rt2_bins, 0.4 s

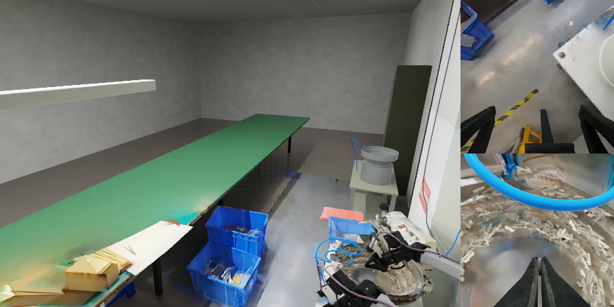R 429 -132 44, 64 38 -67, 51 -86 0, 3. L 274 273 64, 49 1 -87, -1 -100 -1, 90. Camera -324 991 990, 85 -42 -30, -45 -89 0

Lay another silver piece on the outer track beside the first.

0 114 141 142 125 131 143 255 128 128 128 128 128 128 0
